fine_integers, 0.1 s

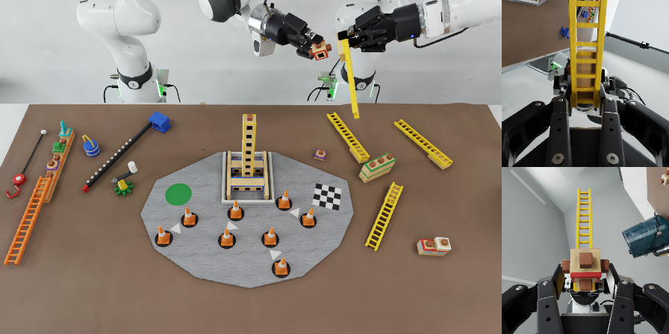R 302 165 358, 75 64 14, -21 43 -87, 53. L 308 217 383, -14 -90 -41, 23 -44 87, 32. Camera 1055 -45 890, -59 4 -81, 3 100 3
30152,16517,35781,-11244,9015,-3077,5342,30762,21661,38344,20039,1455,-2871,3190

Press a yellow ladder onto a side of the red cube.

30130,16516,35784,-11252,9027,-3074,1434,31346,21245,37639,19938,1604,-2537,48
